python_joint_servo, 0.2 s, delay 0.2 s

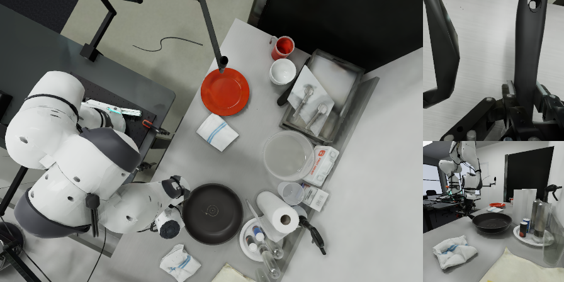R joints -1 42 -20 -134 15 161 -43, 372 -203 67, -25 -5 -97, -19 98 -1, 26. Camera 454 127 1080, -2 3 -100, 89 46 0
arm.servo_j([-0.011, 0.734, -0.345, -2.333, 0.269, 2.806, -0.747])
arm.gripper.move(0.026)

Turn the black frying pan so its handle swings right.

arm.servo_j([-0.012, 0.725, -0.341, -2.338, 0.271, 2.805, -0.755])
arm.gripper.move(0.000)
